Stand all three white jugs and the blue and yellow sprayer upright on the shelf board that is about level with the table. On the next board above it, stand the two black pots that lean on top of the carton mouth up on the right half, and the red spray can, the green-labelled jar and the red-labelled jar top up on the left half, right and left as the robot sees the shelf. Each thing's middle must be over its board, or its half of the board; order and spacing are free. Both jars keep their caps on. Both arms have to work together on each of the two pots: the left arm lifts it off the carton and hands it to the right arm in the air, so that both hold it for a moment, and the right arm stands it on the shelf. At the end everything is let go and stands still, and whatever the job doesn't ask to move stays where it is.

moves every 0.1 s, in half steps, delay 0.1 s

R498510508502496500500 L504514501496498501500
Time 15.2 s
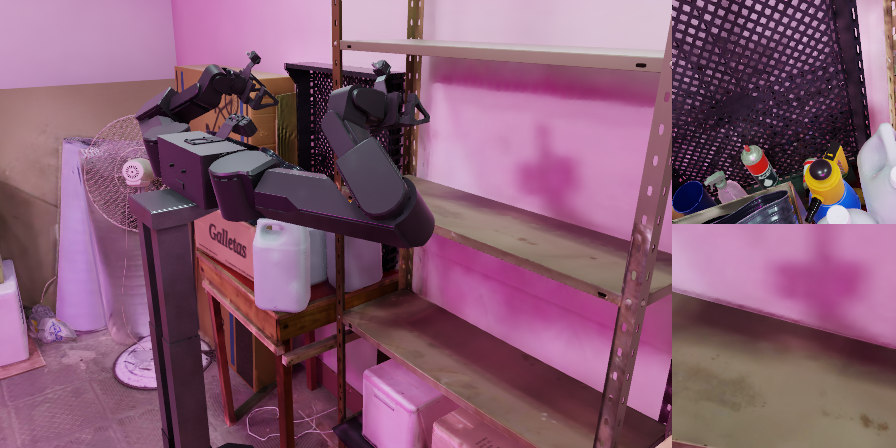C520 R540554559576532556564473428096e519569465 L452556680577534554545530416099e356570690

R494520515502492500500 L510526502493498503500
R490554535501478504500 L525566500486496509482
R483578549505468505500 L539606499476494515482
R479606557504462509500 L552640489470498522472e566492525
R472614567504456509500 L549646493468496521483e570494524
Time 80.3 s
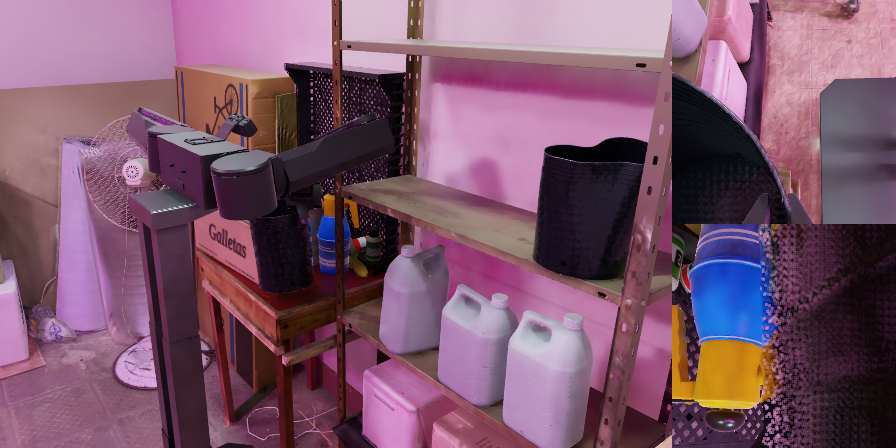C520 R478640668509567574400505507008e516562591 L442641638551569449422512439007e356573691

R499500496
hold
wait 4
L500500500500500498534
L500500500500500498534
L500500500500500500527
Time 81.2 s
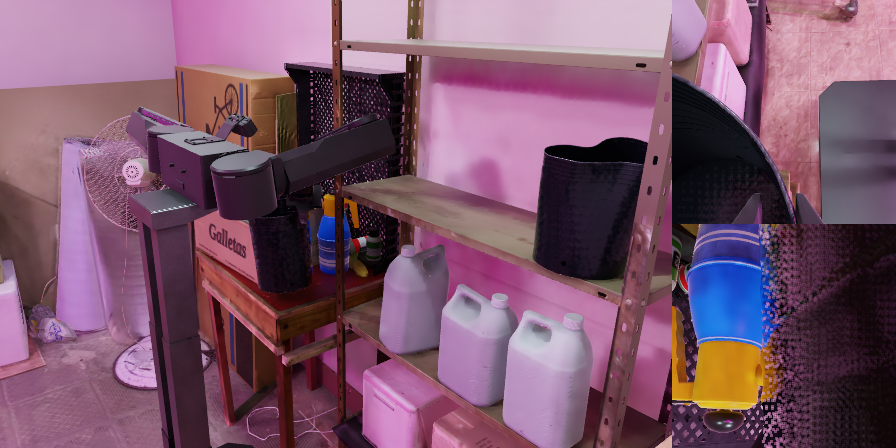C520 R478640667508567574400504507008e516562591 L442641638551569448421512439023e356573691

L500500500500500500507
hold
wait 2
L497484503
L494468507
L493432523
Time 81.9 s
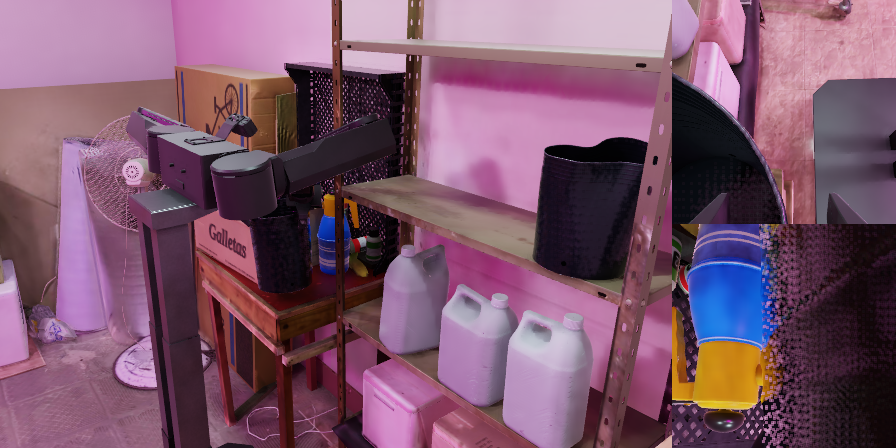C520 R478640667507566574400504507008e516562590 L441641637548569446420509440040e354573690

L495400538506498491500
R503498486e518514486 L505410561518496477500
R507496469500500502493e529514474 L508434572523496470500
R513494425499502512493 L506448592531498462500
R522488394499502514493 L508448607540498452500
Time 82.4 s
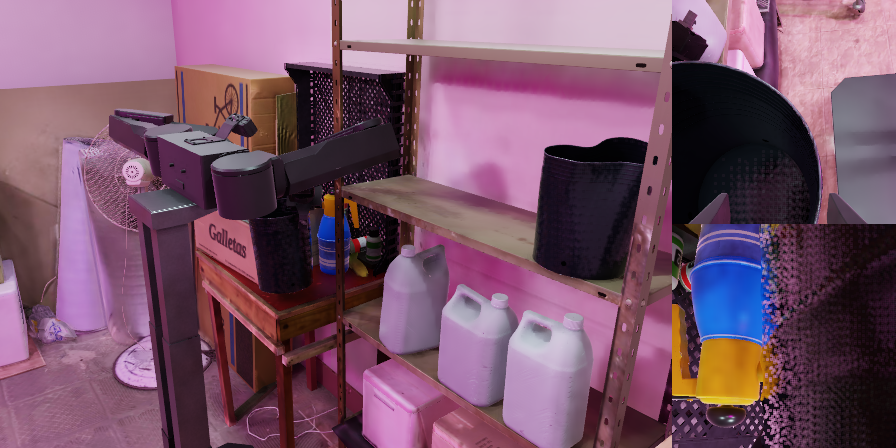C520 R479639664507565575400504506008e520564586 L438625646555568451421524444040e341572681

R530476371498502516493 L509442621543496446500
R531468364499500514493 L504440624548500443500
R542446372500500508493e548436371 L518452603552510454500
R555428383e532410360 L525470578555516467500
R570410399501500496493 L538484550557528476500
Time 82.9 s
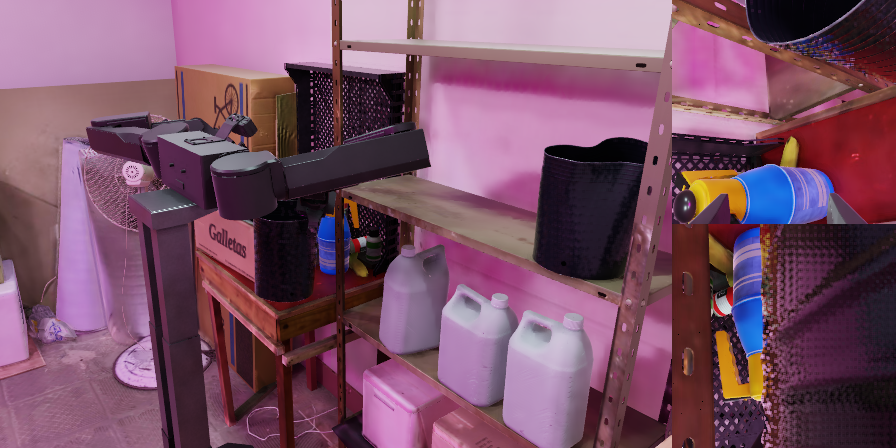C520 R488632635502566575401493509008e534560560 L440615674579556474439574472040e329576672

R574416400500504498493 L542492538558530480500
R576414402501508496493 L543494537559530483500
R571406405503508497493 L539498536561530485500
R565396412505512497493 L537504537559530485500
R568394417503518497493 L537510535558530487500
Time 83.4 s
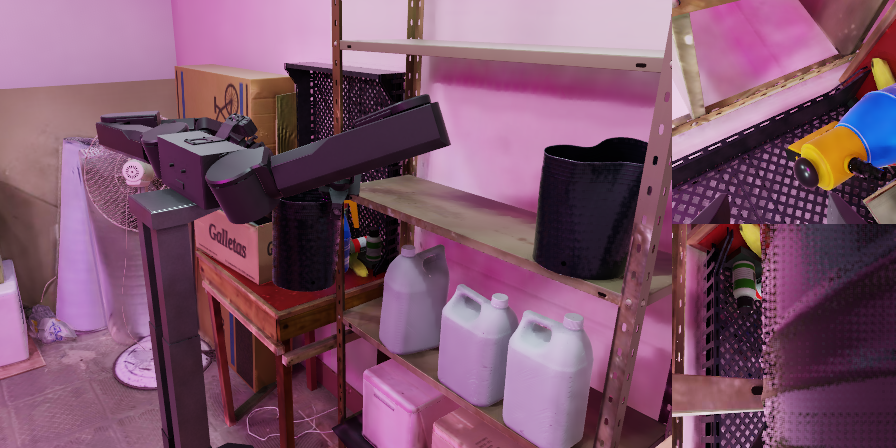C520 R504612611504567574401493512008e534542519 L450611685584552485456582535040e335574677

R558386425503516497493 L534516541558528489500
R557382429504520499493e441506353 L537512543558528487500
R558374435507524497493e441514374 L539514546554524490500
R559366442509526498493 L539518546551520491500
R560356444509526496493 L553532545550506495513
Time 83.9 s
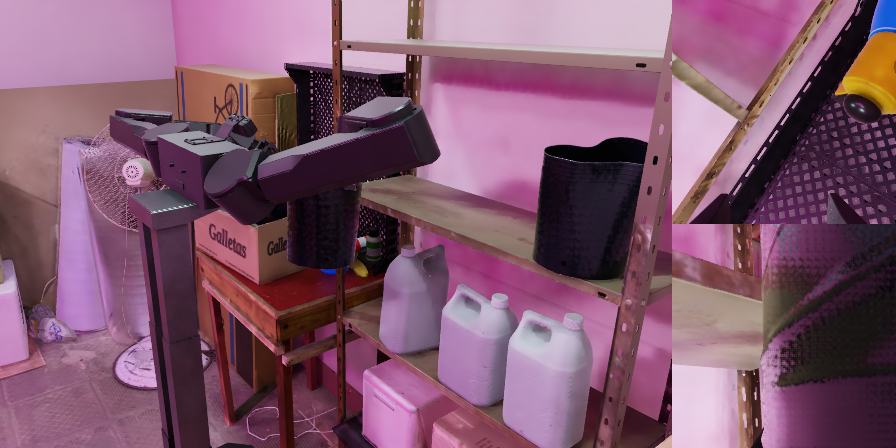C520 R517588592514569571403494525008e521540484 L460612694588547490481552583040e344571684

R562356444511528498493 L566548544546492498513
R565362439511530498493 L576558526545490502520
R568368436509532498493 L580560518544488504514
R588398430509540498493 L566554507534492504516
R605424426509548496493 L556548496526496504509
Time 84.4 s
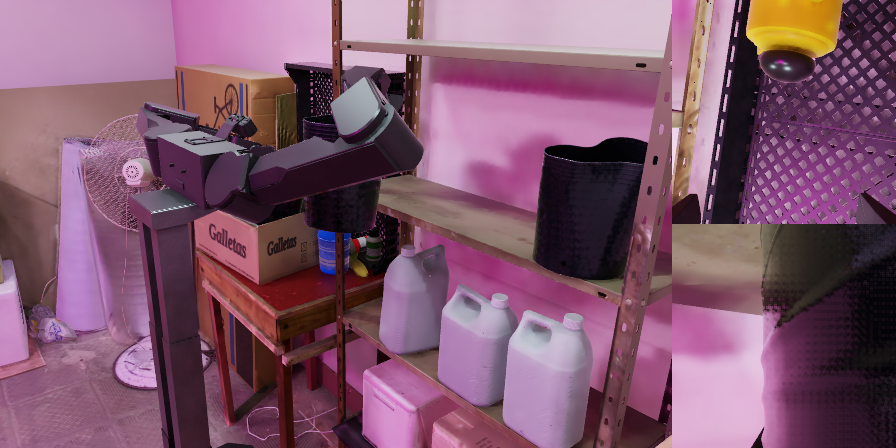C520 R530560577531569566412495547008e510541470 L476622707588543520472512595066e362569693

R617466418508554502493 L533532499518496504507e547518517
R622484417506558501493 L520522494509500504500e526518510
R623494420505558503493 L511504496
R622494423504558501493e513506507 L509494498
R614494432504556501493e520500519 L509494496
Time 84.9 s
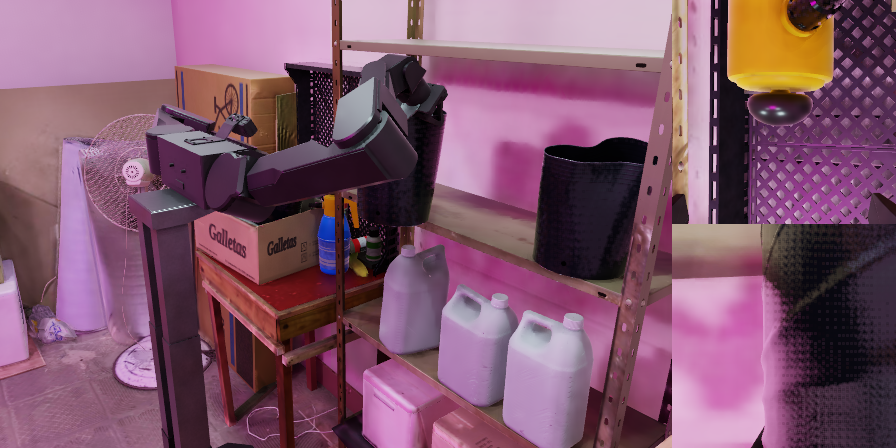C520 R559554558560566545443496582008e508542467 L481629707586543527470501595074e372572696

R604508450505550505493 L507496497
R600512459501550504493 L507496497
R600506466500550502493 L507494497
R597508471500548502493e539478562 L507496497
R595510471500550502493e542486567
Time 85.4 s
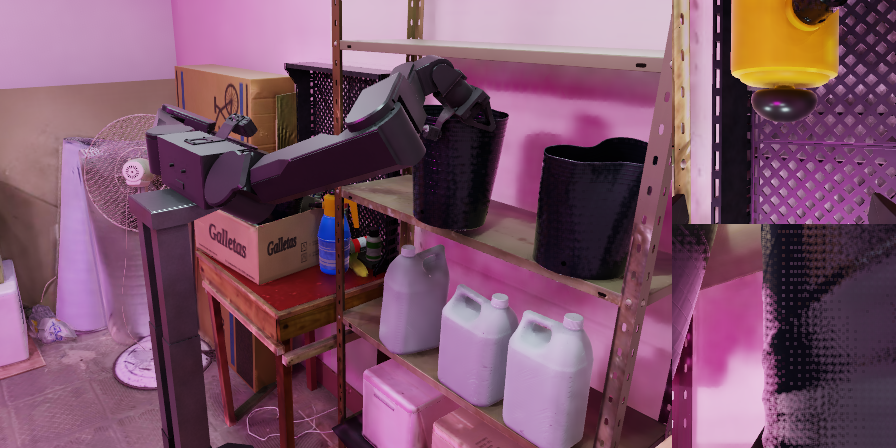C520 R583556546574565516484495599008e514538475 L482628706587542527470501595074e373572697

R570516481503536503493
R547510490502524500493
R522506493504512501493
R511508496
R502502500502500500529
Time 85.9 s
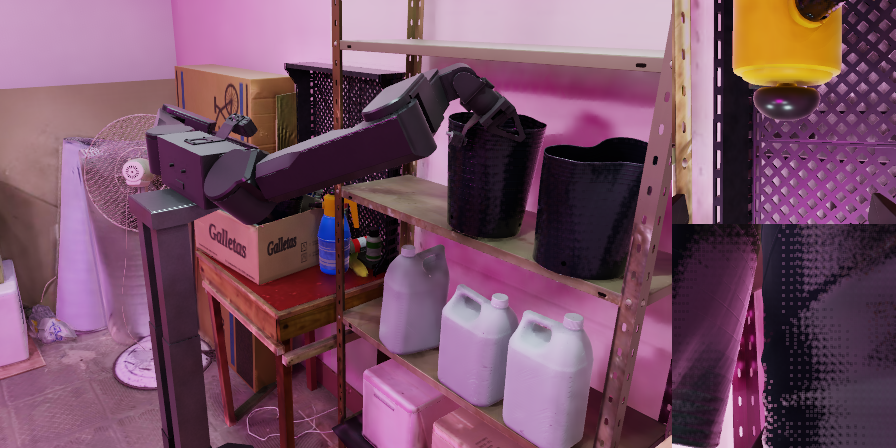C520 R596560542575566499507495600008e520537485 L482628706587542527470501595074e373572697

R500500500502500500529
R500500500502500500524
R500502498502502500507
hold
hold
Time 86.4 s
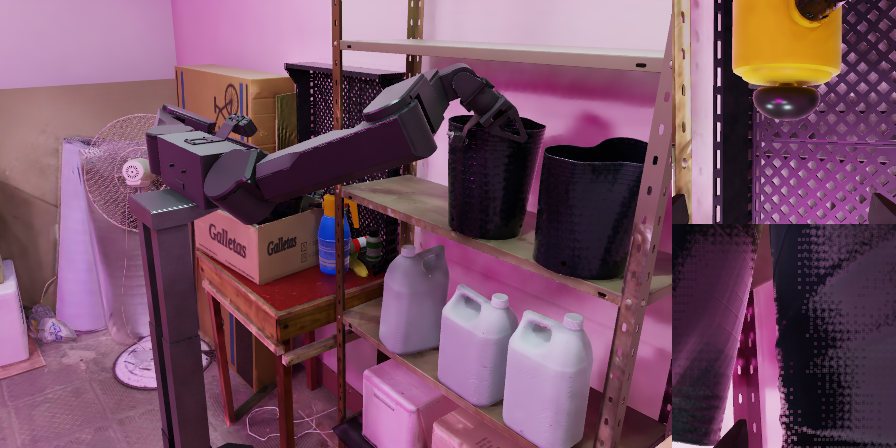C520 R596560542576565499507494600032e520537485 L482628706587542527470501595074e373572697

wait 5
R490490500
R478478499
R458454503
R441432505
R430422509498492491500 L515512507
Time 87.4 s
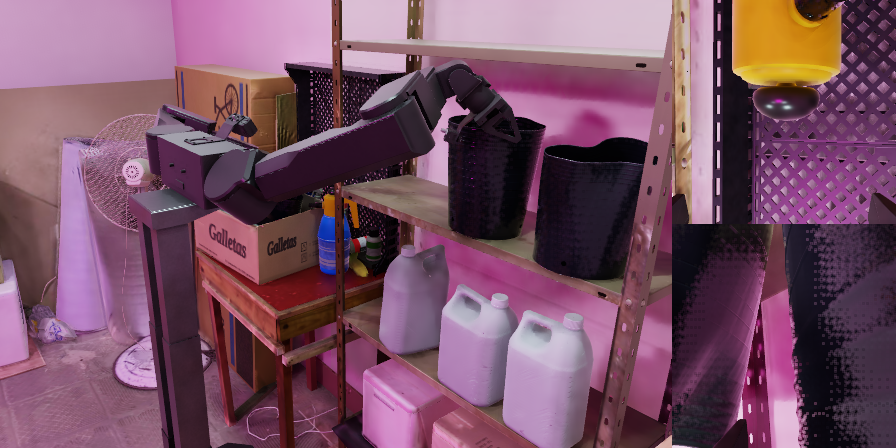C520 R591558541573568498509493599032e518536483 L482628706587542527470501595074e374572697

R426430510496490489500 L530524513
R414456501500480484500 L552544522498500502496
R400476500499468479500 L566552527
R401494492502466482500 L565546531
R414494491502472482500 L557534529
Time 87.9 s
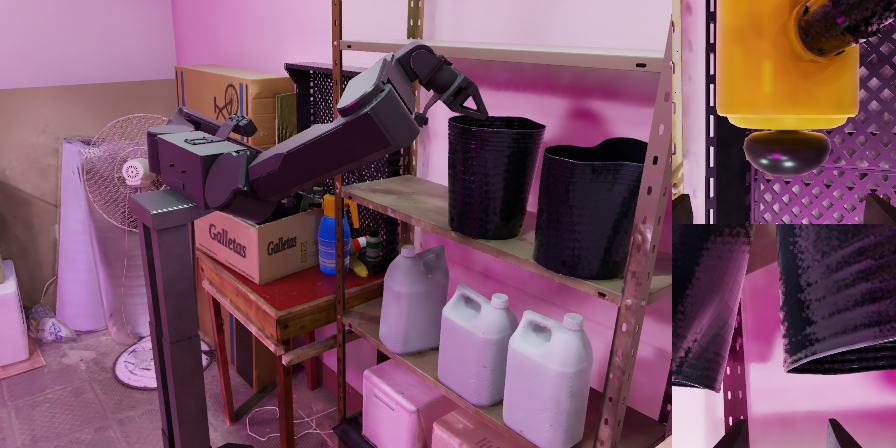C520 R572548541578561509494492600032e509533475 L493636710587542526471500596070e386574699

R439490498501480486500 L539518527
R457490500500486490500 L526516522
R479490501499492494500 L509508512500496500460
R488490499501496494500 L503504507500498500460
R492488498 L500500500498500500460
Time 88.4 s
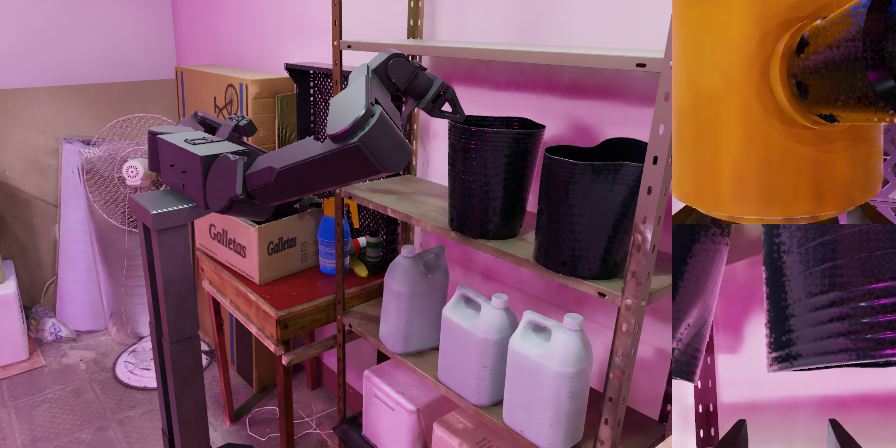C520 R562548541580557519482493598032e505540466 L501640713587542527470500596049e396577700

R492488498 L498500502498498500460
R494488499 L498500502498498500460
R494488499 L498500500498500500460
R496492499 L495486495
R498494500 L492472488
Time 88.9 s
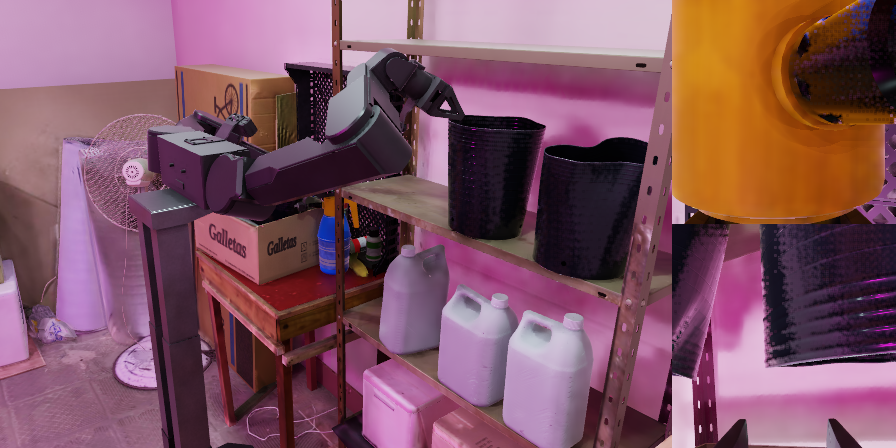C520 R562547540581556520481493598032e505540465 L501640714587542527470500595042e396577700

L493462484
L495456478
L498458489
L505458497504500493490
L503464503503500495490
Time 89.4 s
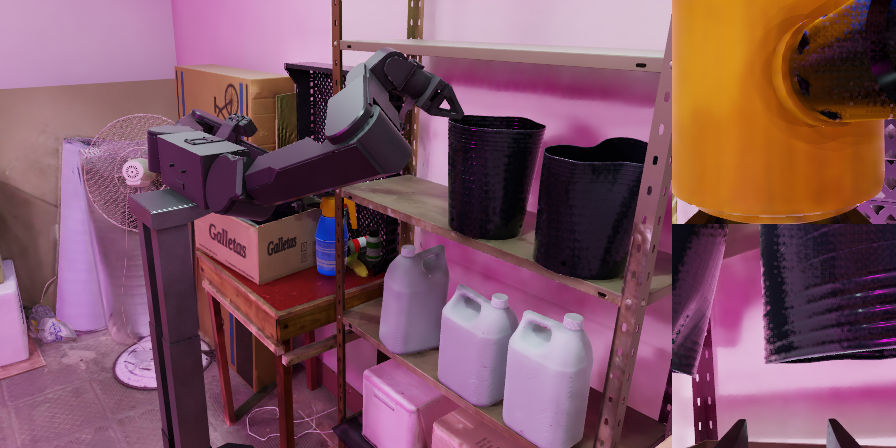C520 R561547540581555520481492598032e505540465 L500639710585545526470501596042e394576700

L504464501501502494490
L503464503501500494490
L503464505504500493490
L503474503
L502488500
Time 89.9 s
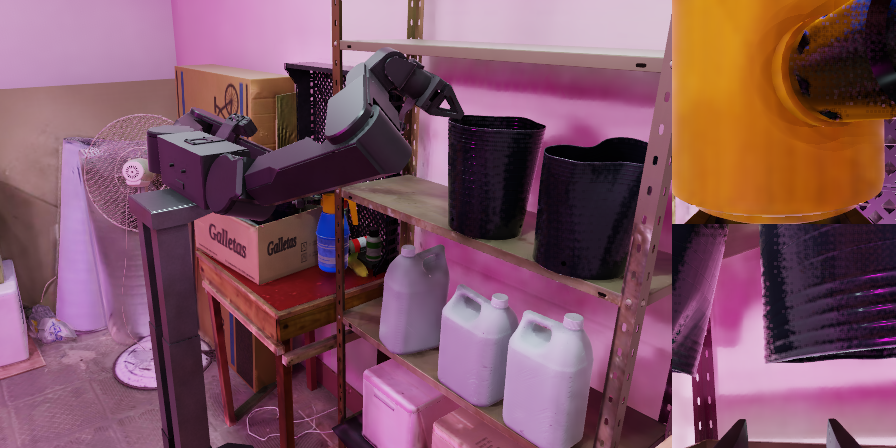C520 R561547540581555520481492598032e505540465 L500636710586543527470501595042e394575700

L500494500
L502494500
L502494500
hold
hold
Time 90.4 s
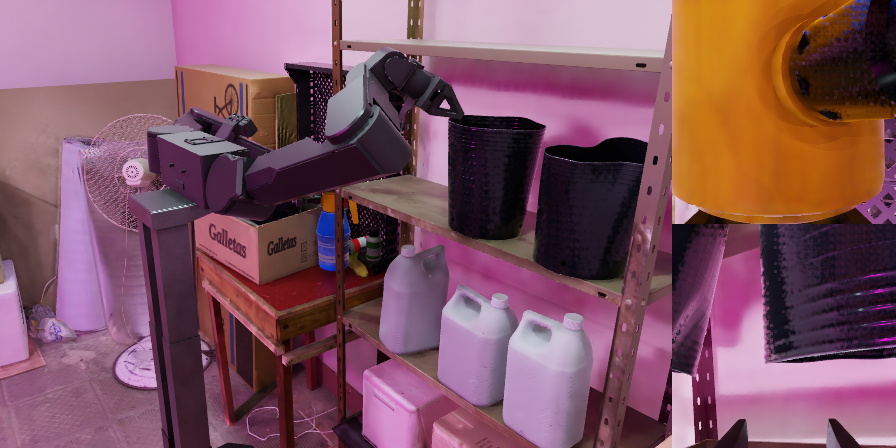C520 R561547540581555520481492598032e505540465 L500635711587542527470501595042e393575700

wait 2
L506496485498506498490
L512494468499514496490
L527486428496530489490
L537482400495544485490
L555490385496552481490
L567506388496554481490
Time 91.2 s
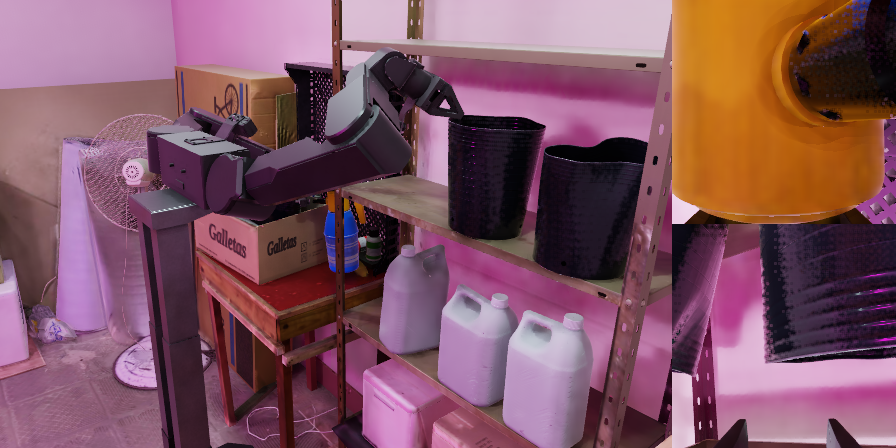C520 R561547540581555520481492598032e505540465 L505630696594533504494505600042e395575699

L589532399496554483490
L596556421495552485490
L592568447500542492490
L589566459505534497490
L578568463514526511490
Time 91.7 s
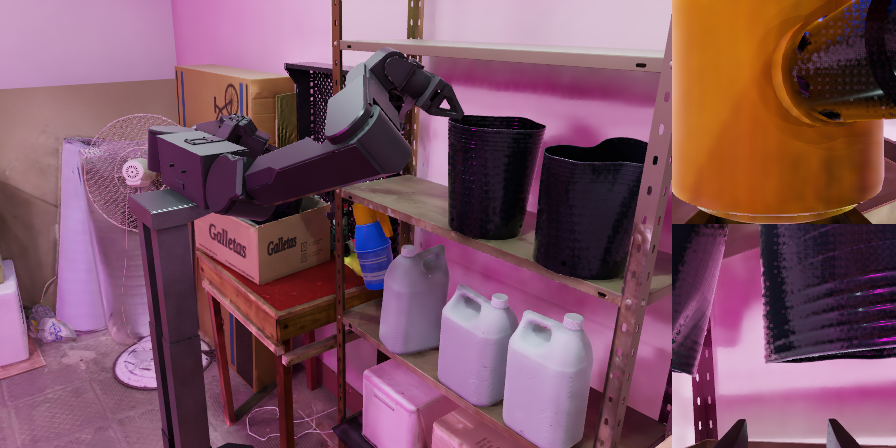C520 R561547540581555520481492598032e505540465 L525633670588516456544505590042e419581696

L571576461523518526490e611506454
L559568456526512531490
L554548453524510528490
L548522462516504518490
L542518471515500514490
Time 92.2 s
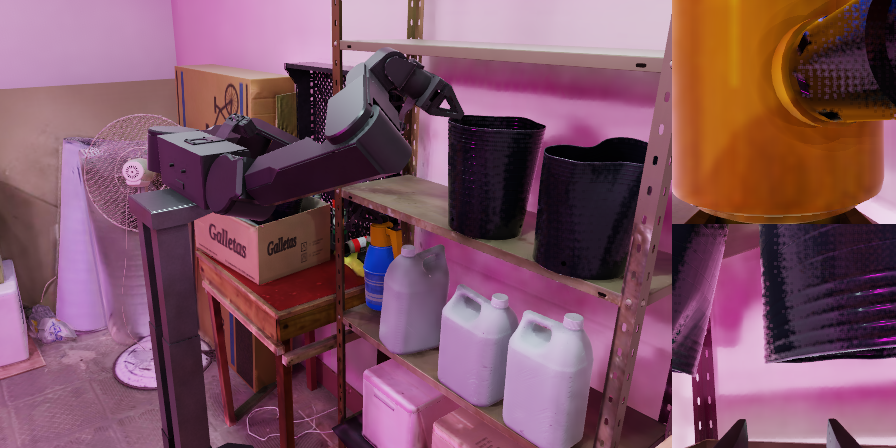C520 R561547540581555520481492598032e505540465 L539647658575541448557501582042e440582688

L522524486510498509490e522514486
L509526498e507522495
L503522503500498500527
L500522502498498502527
L500522502497498503524
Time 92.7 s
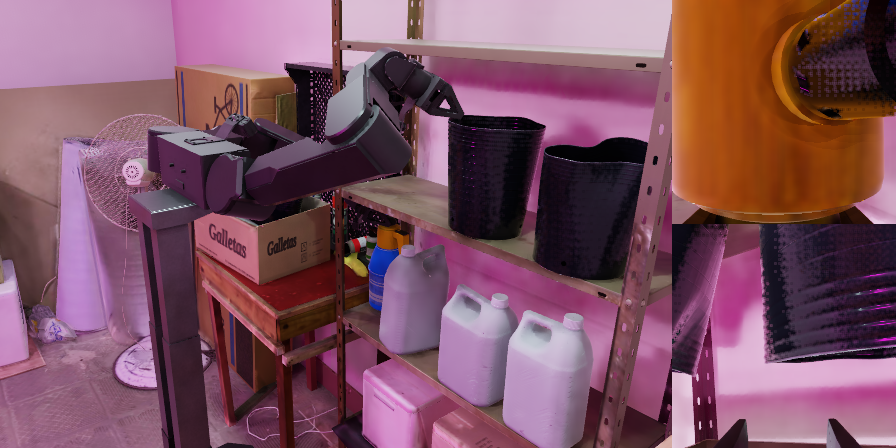C520 R561547540581555520481492598032e505540465 L543647654573546450558497582053e445582685

L500522502499498504505
L499522504
L497524503
L497522503
L494522499
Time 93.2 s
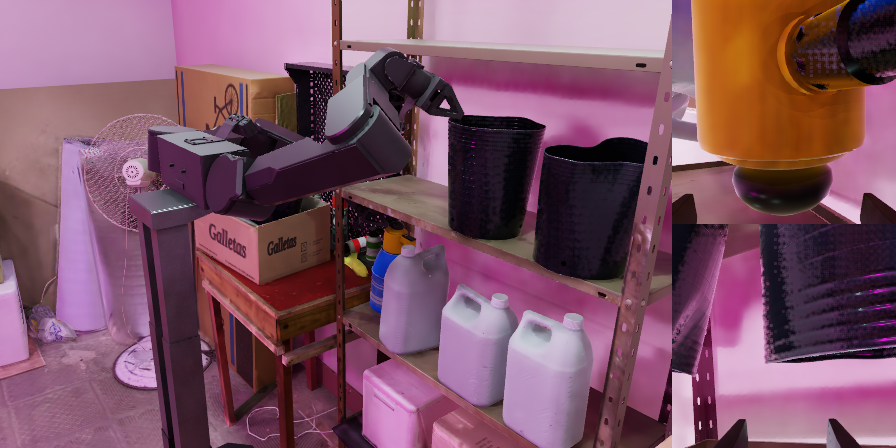C520 R561547540581555520481492598032e505540465 L543647656574546451557497582067e445582685

L495518493
L495512493
L497506493
L499504494
L499502494
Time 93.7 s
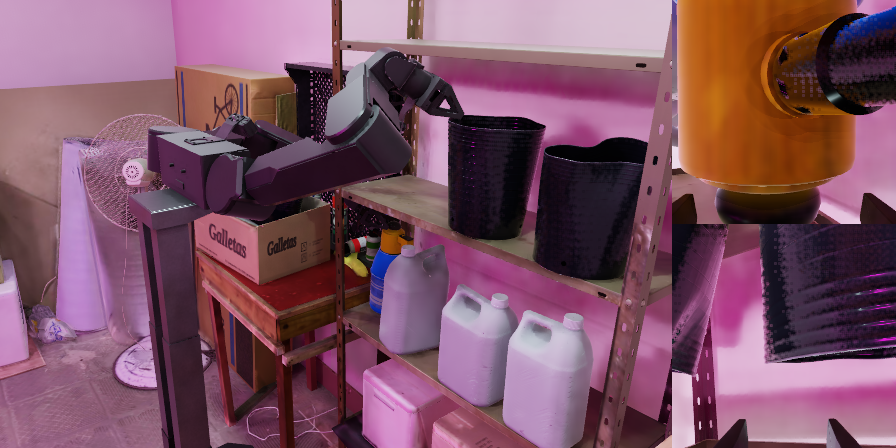C520 R561547540581555520481492598032e505540465 L543649655574546451556498583067e445583685

L499502496
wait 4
L485496511
L471492520
L443486542498494500500
L421480574500486500500
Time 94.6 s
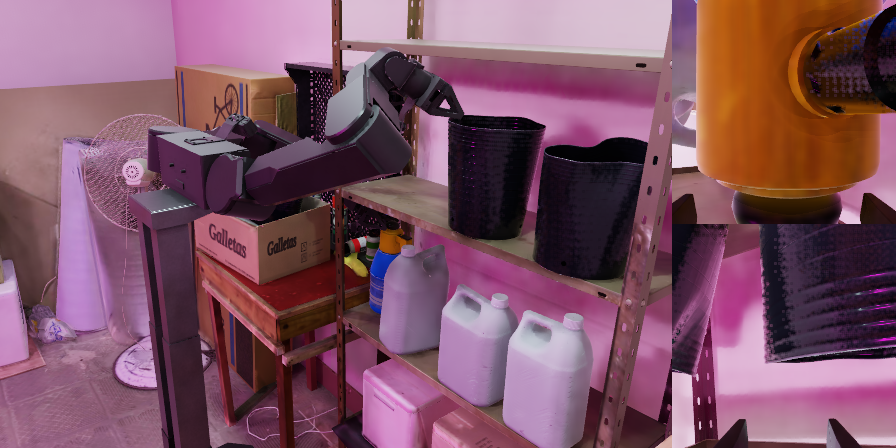C520 R561547540581555520481492598032e505540465 L541649655573546450557499582067e442583686

L407480600500474500500
L411474603500466498500
L428484592498460500500
L442496583496456499500
L469516571498452500500
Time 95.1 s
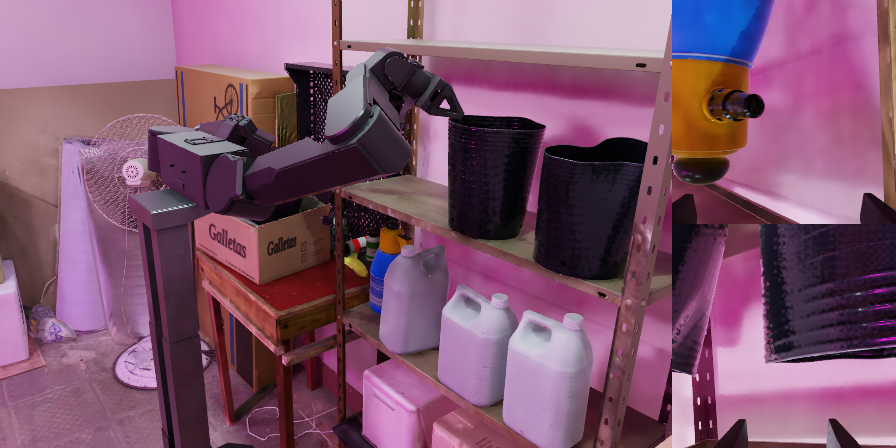C520 R561547540581555520481492598032e505540465 L522649681585547475529500596067e420582696

L487534558498450502500
L492550552495450503500
L498544555496450501500
L504536556498450500500
L511536552498448500500
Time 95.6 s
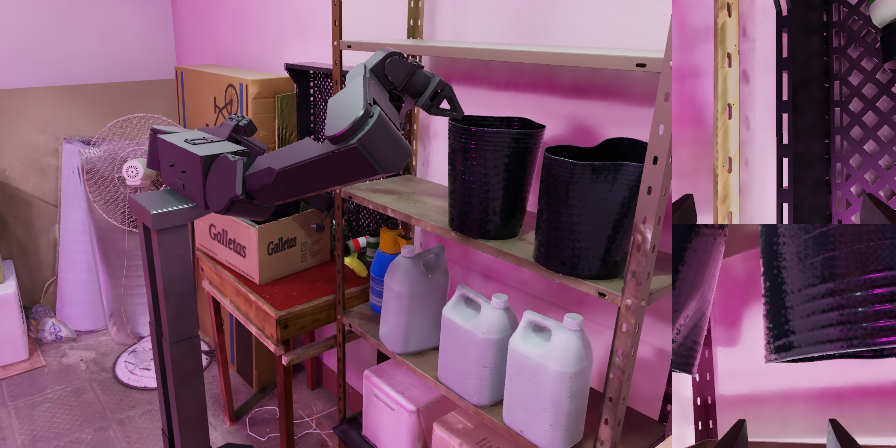C520 R561547540581555520481492598032e505540465 L518659701585549518480500598067e417588697

L511534550498454500500
L508532553500458500500
L505520550500466498500
L507514541500476498500
L504506528500484498500
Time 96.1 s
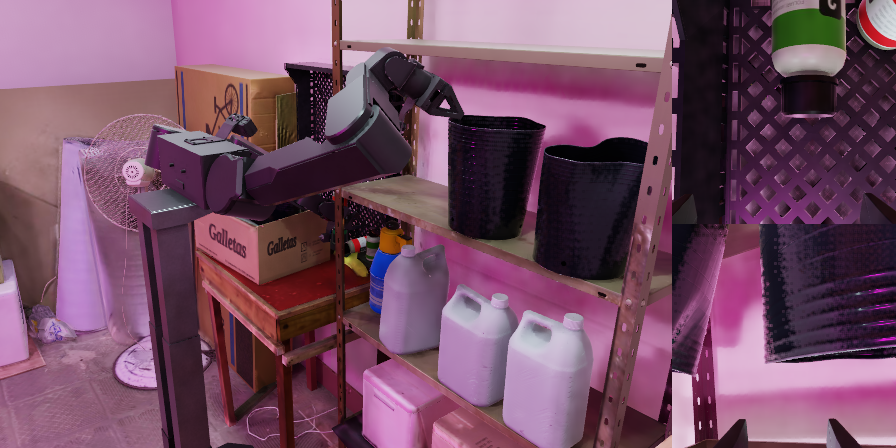C520 R561547540581555520481492598032e505540465 L519668712573550546447501585067e424596694

L503500521500490498500
L502496511
L502496509
L501496506
L503496507
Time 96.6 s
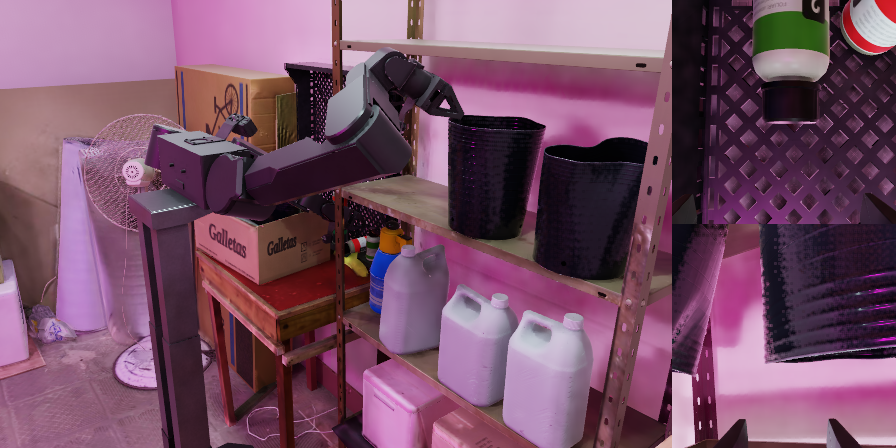C520 R561547540581555520481492598032e505540465 L519669714571550549443501582067e425598693

L501496506
L501496504
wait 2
L508508508500502500500
L517516516
L529538535502504500500
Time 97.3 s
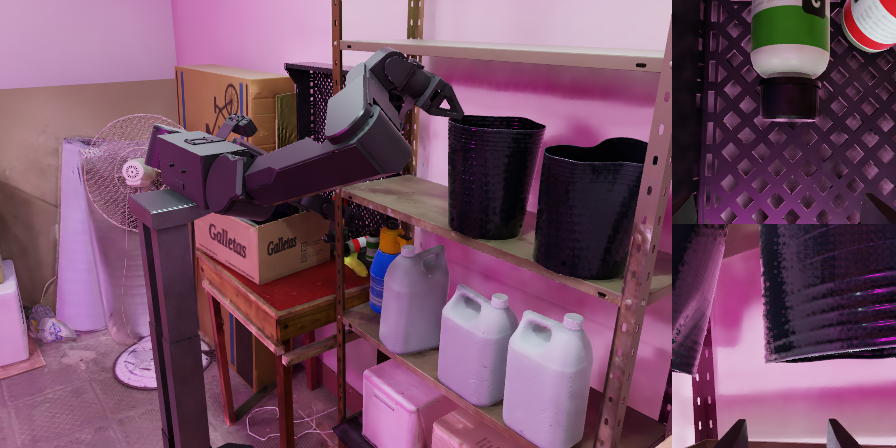C520 R561547540581555520481492598032e505540465 L520669715572549549443502582067e427598692

L536554547503506503500
L536556559505502505500
L533546561505498503500
L526532555507496504500
L520528546507496504500
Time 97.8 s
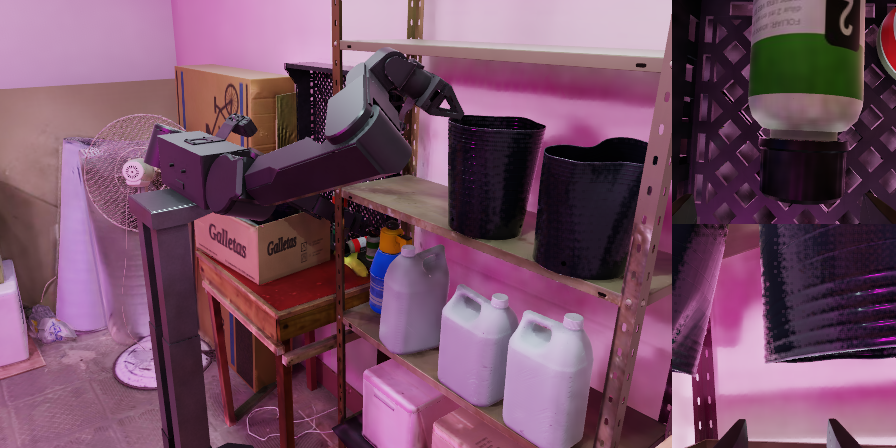C520 R561547540581555520481492598032e505540465 L532679722575549544447504585067e438605685

L515518534505496503500
L507516530505496503500
L499510520503498503460
L494506515503498503460
L494502507502500502460
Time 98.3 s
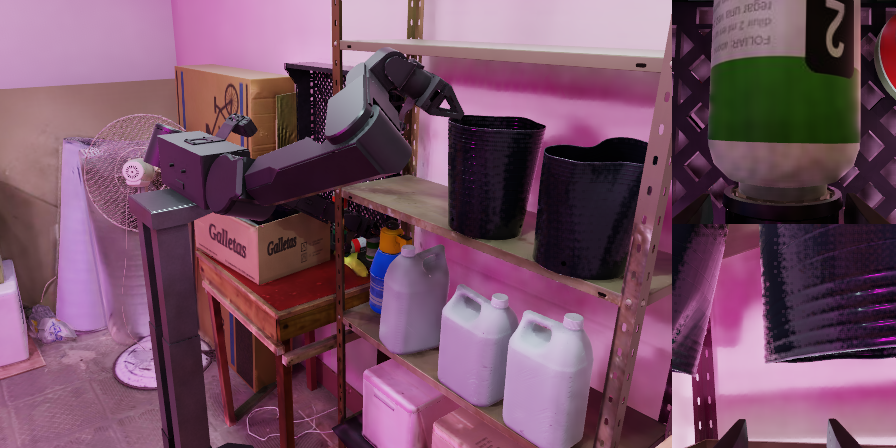C520 R561547540581555520481492598032e505540465 L536682728574549546446502584047e447610678

L495502503502500502461
L495502503502500502461
L498502502502502502461
L496484499
L493464503
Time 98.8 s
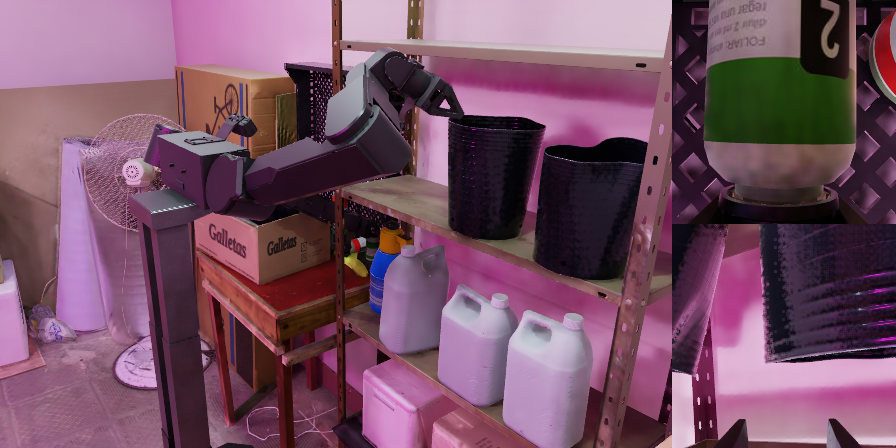C520 R561547540581555520481492598032e505540465 L536682728573549547446502584040e446609679

L499436494
L502408500
L514402501504504493490
L519418496502504492490
L514458491501504496490e500468508
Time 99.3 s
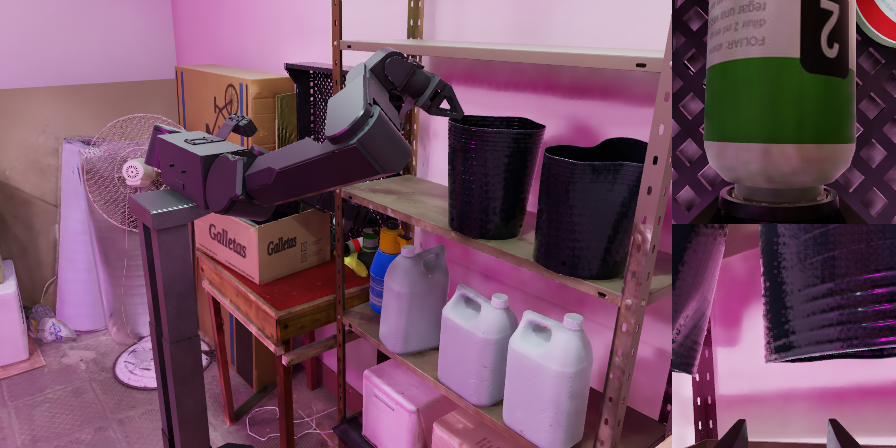C520 R561547540581555520481492598032e505540465 L534672727572551547445501584040e441602685

L510474494e503478503
L507472506
L511466507503502495490
L511466507503502495490
L510468509
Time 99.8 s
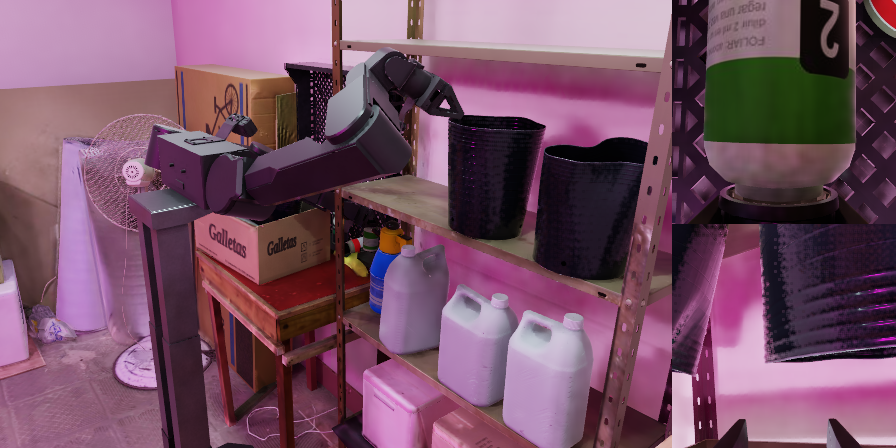C520 R561547540581555520481492598032e505540465 L534672726572552546446501584040e441600685

L506474508
L501488506
hold
hold
hold
